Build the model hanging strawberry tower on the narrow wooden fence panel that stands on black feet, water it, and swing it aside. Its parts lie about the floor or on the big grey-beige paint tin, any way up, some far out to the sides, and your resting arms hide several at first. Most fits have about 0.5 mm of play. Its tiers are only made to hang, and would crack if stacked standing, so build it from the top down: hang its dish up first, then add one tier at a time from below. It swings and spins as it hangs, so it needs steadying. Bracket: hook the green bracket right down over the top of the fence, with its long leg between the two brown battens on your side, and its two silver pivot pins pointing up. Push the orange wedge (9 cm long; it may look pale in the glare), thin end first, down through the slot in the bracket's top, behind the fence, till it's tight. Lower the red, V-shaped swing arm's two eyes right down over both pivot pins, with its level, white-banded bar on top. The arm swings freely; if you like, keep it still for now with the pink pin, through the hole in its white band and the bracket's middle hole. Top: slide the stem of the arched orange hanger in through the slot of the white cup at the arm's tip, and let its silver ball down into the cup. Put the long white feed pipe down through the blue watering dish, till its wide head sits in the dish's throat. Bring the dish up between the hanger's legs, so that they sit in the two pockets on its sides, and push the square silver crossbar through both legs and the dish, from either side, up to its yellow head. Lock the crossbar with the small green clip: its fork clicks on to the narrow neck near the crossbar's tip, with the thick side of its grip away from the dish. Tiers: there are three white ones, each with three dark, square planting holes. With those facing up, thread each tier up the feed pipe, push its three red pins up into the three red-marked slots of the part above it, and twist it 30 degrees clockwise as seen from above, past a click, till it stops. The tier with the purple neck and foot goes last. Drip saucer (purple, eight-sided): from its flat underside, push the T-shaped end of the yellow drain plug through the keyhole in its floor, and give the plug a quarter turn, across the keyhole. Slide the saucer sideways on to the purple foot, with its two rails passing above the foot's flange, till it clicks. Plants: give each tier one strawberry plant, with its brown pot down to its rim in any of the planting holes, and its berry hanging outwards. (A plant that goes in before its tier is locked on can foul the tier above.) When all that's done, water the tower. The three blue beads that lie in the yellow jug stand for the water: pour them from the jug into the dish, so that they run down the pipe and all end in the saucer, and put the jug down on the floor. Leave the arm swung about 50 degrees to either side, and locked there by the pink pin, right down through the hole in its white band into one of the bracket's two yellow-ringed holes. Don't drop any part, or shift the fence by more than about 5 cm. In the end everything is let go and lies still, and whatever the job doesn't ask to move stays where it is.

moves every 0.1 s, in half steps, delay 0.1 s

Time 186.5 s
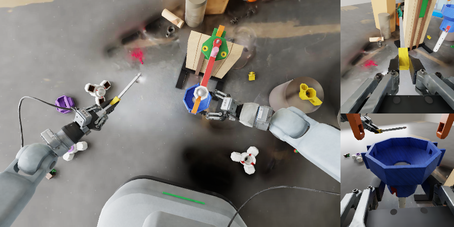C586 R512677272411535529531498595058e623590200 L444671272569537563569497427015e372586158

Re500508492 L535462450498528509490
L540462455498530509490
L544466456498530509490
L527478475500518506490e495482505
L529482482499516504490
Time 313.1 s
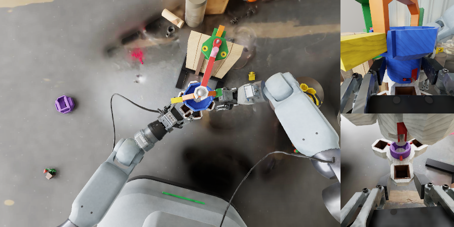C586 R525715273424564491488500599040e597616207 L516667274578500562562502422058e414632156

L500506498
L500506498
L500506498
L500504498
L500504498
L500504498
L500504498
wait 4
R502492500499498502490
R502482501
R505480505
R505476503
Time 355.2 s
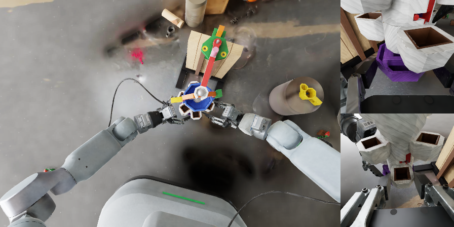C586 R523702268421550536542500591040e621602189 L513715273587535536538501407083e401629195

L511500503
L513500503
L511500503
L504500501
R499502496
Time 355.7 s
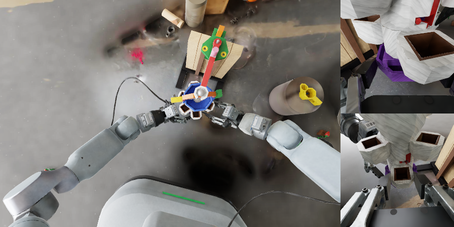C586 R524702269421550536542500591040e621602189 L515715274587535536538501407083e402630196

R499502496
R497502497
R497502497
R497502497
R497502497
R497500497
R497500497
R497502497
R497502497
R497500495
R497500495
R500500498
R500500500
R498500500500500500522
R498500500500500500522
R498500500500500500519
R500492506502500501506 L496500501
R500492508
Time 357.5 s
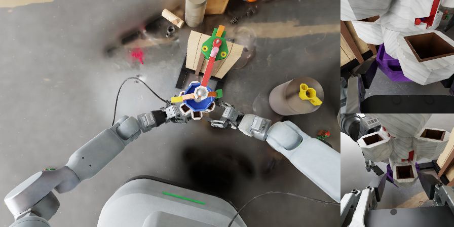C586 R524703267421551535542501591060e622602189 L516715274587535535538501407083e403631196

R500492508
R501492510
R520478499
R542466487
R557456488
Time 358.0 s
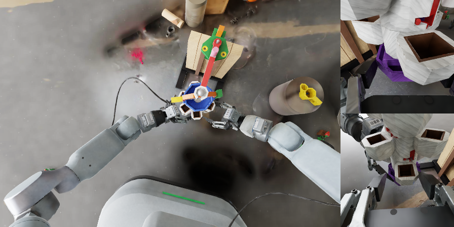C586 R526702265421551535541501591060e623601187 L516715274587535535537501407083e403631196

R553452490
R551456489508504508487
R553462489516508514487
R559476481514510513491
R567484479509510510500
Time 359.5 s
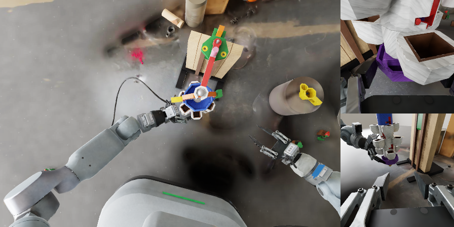C586 R570691245427530561564499577049e631592152 L516715274587535536538501407083e403631196

R574500483500522502500
R569500480500522502500
R569502480500522500500e482506445
R569506480498524500500
R569508480496524501500
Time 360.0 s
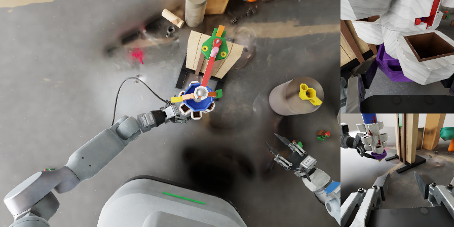C586 R587693237438530573577502564049e627593137 L516715274587535536538501407083e403631196

R569508480496524501500
R569510480496524499500
R569512480495524497500
R567516481493524496500e484498463
R567518481493524496500e482500461
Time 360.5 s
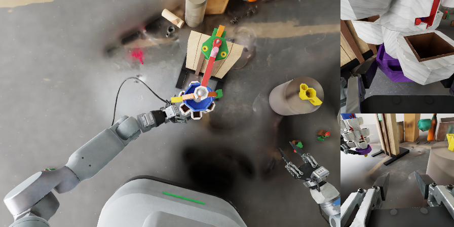C586 R602698230454535581588505547049e625591130 L516715274587535536538501407083e403631196

R566518483493526498500
R566520483491526496500
R563524482488526495500
R560524483488524495500e481502466
R556526486488524495500e474510461
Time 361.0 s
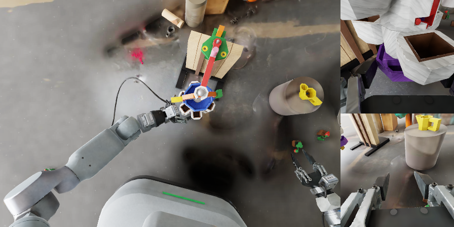C586 R617705224472545585596506528049e623590124 L516715274587535536538501407083e403631196

R559528487488528495500
R534512497495516497500
R525512502495514497500
R533520500491518496500
R529520499491518496500e483512484
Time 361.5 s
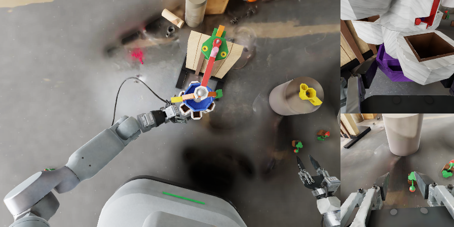C586 R628714218490556582600504509049e619591119 L516715274587535536538501407083e403631196

R516506506497510497500e481514484
R513504509500508498500
R517508510497510497500
R513510509497510497500
R507504513500508498500
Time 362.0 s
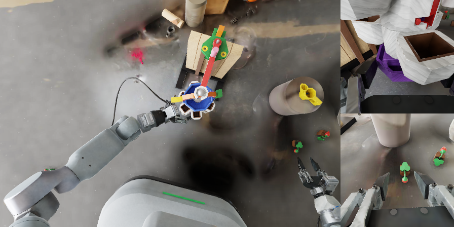C586 R632719216500562578600502499049e617593116 L516715274587535536538501407083e403631196

R507504513500506498500
R509504512498506499500
R509504512498508499500
R507502513500506498500
R503498514
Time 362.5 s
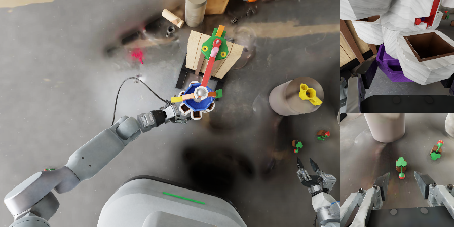C586 R633722216504565576600501494049e616594116 L516715274587535536538501407083e403631196

R506494515
R505492513
R507492513
R507492511
R505492511
R507492511
R507492511
R505492511
R505492511
R507492511
R507492511
R505492511
R506512525
R508532539
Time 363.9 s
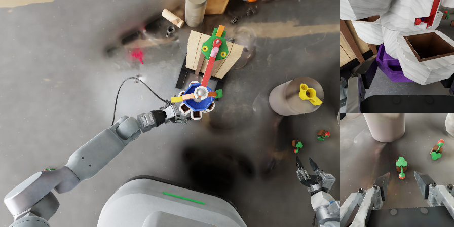C586 R633723216505566575600501493049e616596117 L516715274587535536538501407083e403631196

R511536545503502497500
R514530540
R512522532
R511514528
R511510528
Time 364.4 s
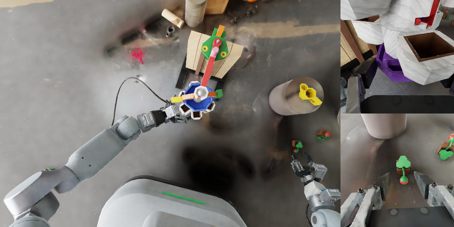C586 R633732223506565575600500493049e612606121 L516715274587535536538501407083e403631196

R509506527
R508502523
R509502520
R508502523
R508502525
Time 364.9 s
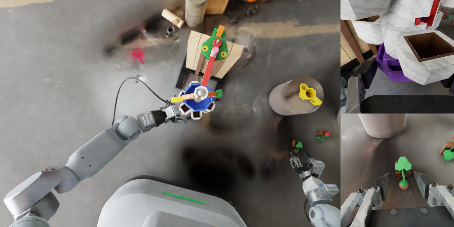C586 R633735226506565575600500493049e610610124 L516715274587535536538501407083e403631196

R507498519
R508496515
R507496513
R506494515501502498460
R505494513501502498460
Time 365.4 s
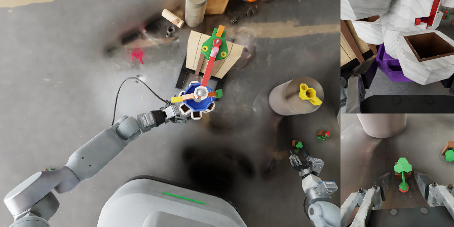C586 R634737227506566575600499492043e610611125 L516715274587535536538501407083e403631196

R503492514504500499462
R503492514504500499473
R505492513502500500473
R505490513502502500473
R507490513
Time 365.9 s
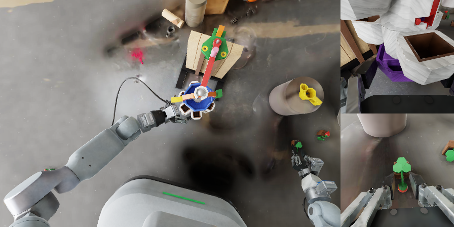C586 R634737228506566575600499492028e610611125 L516715274587535536538501407083e403631196

R505492511
R507492511
R507492511
R507492511
R507492511
R507492511
R506492509
R506494507
R503496505
R501496506
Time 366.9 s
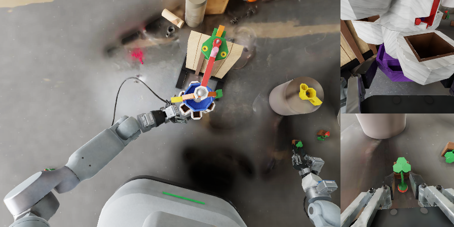C586 R634736228507566575600499492028e610611126 L516715274587535536538501407083e403631196

R501496506
R501496506
R501496506
R501496506
R501498504
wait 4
R502470500
R502440500
R485406504503486503490
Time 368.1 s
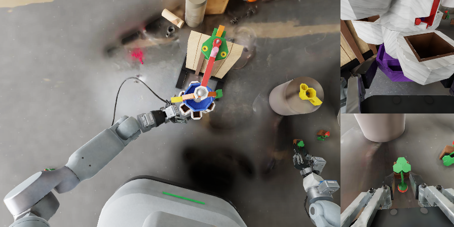C586 R634734229507565575600499491028e610610125 L516715274587535536538501407083e403631196

R463392509504472509490
R444394516505464511490
R429402522507464511490
R413416524507462511490
R409426525504462509490
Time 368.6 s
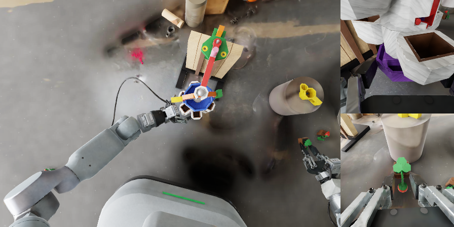C586 R624707233483561577598506516028e623589123 L516715274587535536538501407083e403631196

R422442524503468505490
R431456522503474505490
R433466519503476503490e504498507
R433468521503476503490
R432468524503476503490
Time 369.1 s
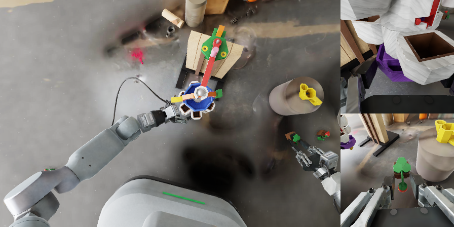C586 R607696238463558572591509539028e627582126 L516715274587535536538501407083e403631196

R432472526502476501490
R429476522502476501490
R429478522504476501490
R427482523502476500490
R427484523502478500490
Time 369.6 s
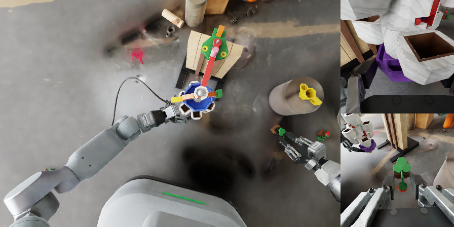C586 R589689244447556563580509559028e627586130 L516715274587535536538501407083e403631196

R426484527504478499490
R425490523502478500490
R426492525502478500490
R428496525501480498490
R428498525501480498490
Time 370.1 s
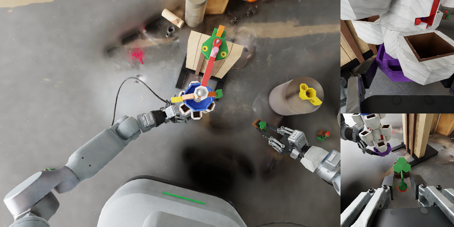C586 R571687251437557553567507574028e626595136 L516715274587535536538501407083e403631196

R425500523501480498490
R428504525501482496490
R427506523501482496490
R425508523503482495490
R428512525500482494490
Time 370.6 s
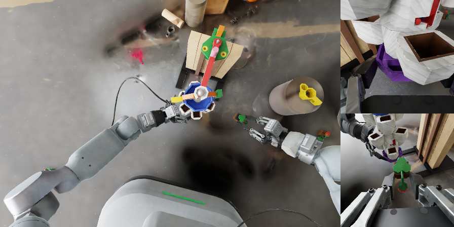C586 R554688257431559542554503584028e622606144 L516715274587535536538501407083e403631196

R456508513500490498490
R466508513501492498490
R466516511499492494490
R456512513499490496490
R475508506500494498490
